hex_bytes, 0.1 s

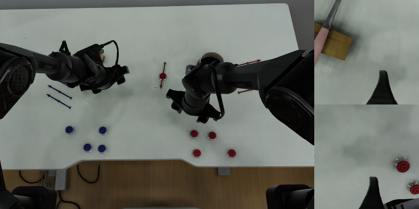R 89 757 257, 0 100 0, 89 0 -46, 51. L -136 775 368, 21 91 35, 92 -31 25, 51. Camera 855, -1 94 35, 100 1 0

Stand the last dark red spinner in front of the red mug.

85C8547EC8087CA8A67B67CA8A88187E986E8A87B7
